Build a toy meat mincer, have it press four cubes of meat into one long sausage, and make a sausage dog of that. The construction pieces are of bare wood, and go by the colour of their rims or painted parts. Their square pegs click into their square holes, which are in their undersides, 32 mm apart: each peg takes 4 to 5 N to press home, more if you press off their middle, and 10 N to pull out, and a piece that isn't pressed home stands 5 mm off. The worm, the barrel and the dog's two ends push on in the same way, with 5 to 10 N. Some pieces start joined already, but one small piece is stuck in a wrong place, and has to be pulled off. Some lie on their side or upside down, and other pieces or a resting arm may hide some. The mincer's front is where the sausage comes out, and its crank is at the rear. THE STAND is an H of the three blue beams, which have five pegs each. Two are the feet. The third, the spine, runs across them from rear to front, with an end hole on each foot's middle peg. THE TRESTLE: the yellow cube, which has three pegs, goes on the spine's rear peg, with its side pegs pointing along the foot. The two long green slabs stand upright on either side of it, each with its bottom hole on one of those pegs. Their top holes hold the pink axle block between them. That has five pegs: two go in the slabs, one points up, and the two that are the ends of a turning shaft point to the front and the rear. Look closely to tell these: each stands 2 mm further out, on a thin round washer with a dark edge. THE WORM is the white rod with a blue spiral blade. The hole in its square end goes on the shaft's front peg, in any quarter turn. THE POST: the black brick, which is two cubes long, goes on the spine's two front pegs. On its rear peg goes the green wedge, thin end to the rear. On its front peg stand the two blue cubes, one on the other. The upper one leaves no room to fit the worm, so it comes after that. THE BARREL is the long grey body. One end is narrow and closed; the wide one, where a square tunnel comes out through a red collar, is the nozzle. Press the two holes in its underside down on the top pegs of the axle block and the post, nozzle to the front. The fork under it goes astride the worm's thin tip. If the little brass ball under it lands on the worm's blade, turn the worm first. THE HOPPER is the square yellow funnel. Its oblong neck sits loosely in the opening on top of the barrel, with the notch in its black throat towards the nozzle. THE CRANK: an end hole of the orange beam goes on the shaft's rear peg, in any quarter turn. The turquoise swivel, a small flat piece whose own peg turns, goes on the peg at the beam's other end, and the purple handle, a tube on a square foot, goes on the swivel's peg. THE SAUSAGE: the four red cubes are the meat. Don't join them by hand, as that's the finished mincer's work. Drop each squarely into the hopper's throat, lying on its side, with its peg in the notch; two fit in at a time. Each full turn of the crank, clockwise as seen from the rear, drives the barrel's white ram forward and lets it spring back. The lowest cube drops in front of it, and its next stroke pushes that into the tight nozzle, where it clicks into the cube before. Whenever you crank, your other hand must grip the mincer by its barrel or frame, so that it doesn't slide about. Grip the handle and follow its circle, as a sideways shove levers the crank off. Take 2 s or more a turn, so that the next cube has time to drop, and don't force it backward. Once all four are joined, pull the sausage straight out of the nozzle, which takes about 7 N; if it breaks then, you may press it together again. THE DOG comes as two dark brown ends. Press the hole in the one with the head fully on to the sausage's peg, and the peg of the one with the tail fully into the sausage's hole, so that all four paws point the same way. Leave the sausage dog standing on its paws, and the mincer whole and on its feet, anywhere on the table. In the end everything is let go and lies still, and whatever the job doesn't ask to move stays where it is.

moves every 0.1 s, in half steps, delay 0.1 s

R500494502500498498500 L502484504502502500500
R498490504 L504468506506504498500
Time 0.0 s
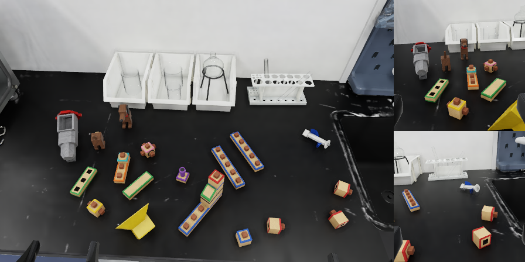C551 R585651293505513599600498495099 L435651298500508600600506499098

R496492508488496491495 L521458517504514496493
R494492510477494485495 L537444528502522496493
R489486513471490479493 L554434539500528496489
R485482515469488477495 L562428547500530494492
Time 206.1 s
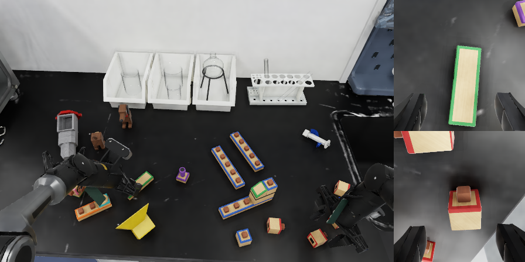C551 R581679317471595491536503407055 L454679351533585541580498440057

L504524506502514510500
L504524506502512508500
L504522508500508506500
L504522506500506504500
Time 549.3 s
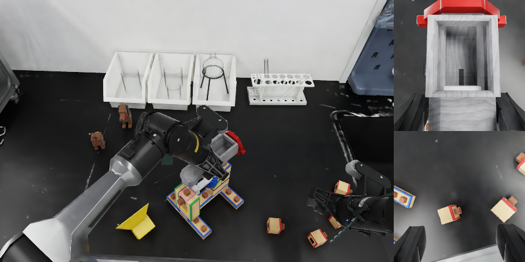C551 R573650318483589542588533467056 L509641343538586535567500426052

L502518496
L500518496
L500516496
L500516496
L502516496
L502516496
L502516496
L502516496
L500518496
L500516498
L498518500
L496518500
L494520500
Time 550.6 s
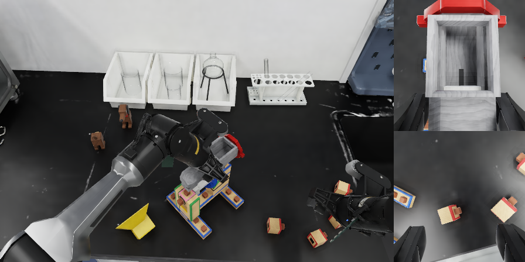C551 R573650318483589542588533467056 L509644342537587533567499426052

L492518502
L494510504
L494506504502500500490
L492504504
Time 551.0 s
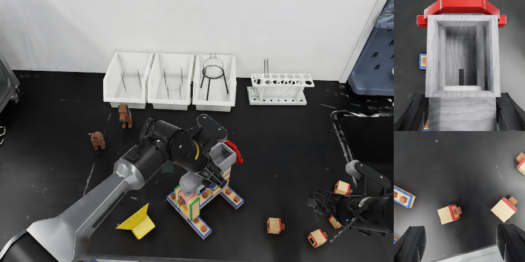C551 R573650318483589542588533467056 L509648341536588531566499425052

L492502502
L492502502
L492498504
L492494502
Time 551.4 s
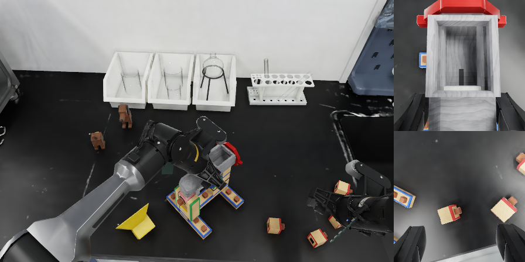C551 R573650318483589542588533467056 L508649341536588532567500425052

L494492502
L494492502
L494492502
L494492502
L494492502
L494492502
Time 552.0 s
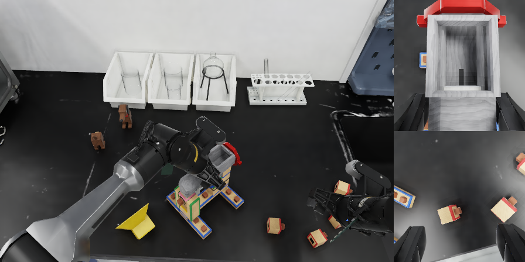C551 R573650318483589542588533467056 L508649342536588532567500425052

L498494502
hold
hold
hold
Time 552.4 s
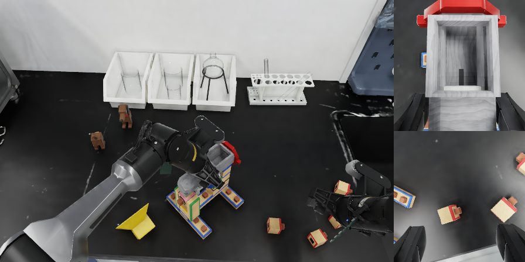C551 R573650318483589542588533467056 L507649342536587532567500426052

L500500502
hold
L498502504
L498506504
L500510502
L500512502498498500490
L500510500
L500508500
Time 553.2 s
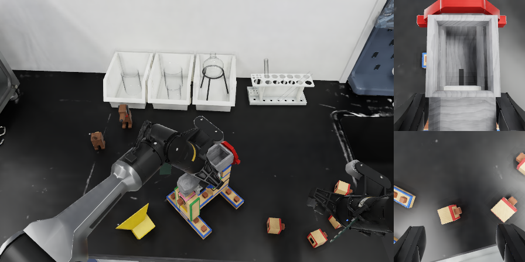C551 R573650318483589542588533467056 L507650342536587533567500426052

L500508500
L500506502
L502506502
L500504502
L500504500
L500506502
L502504502
L502504500
L500504502
L500504502
L500506500
L502504500
L502504500
L502500500
L502494500
L502490500
L504486498
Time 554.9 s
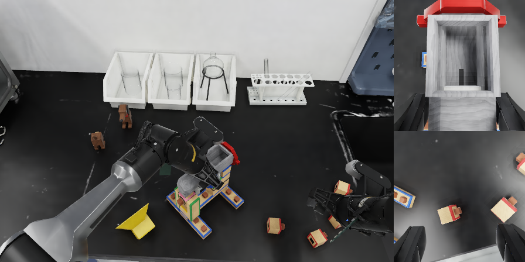C551 R573650318483589542588533467056 L507650342537587532567500426052

L504490498
L504498498
L502506500
L502510500
